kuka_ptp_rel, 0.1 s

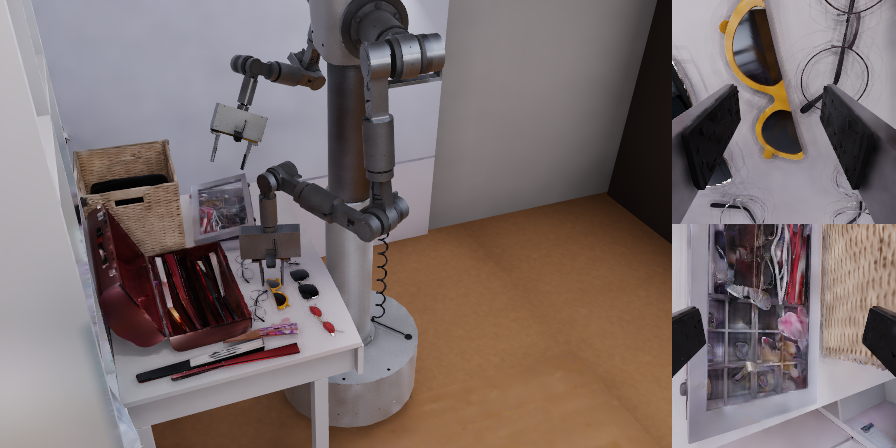R joints 101 -73 -107 -110 31 84 -66, 352 -202 206, 40 35 -85, 91 -5 41, 94. L joints -88 -83 146 -101 -1 95 -135, 305 253 61, 1 3 -100, 98 -20 0, 47. Torso joints 428. Base. Camera 552 1779 1303, -23 -79 -56, -96 27 0

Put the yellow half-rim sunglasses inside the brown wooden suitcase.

L: PTP_REL {A1 0.09, A2 -1.21, A3 0.06, A4 0.13, A5 0.56, A6 0.54, A7 -3.38}
L: GRIP(46.7)
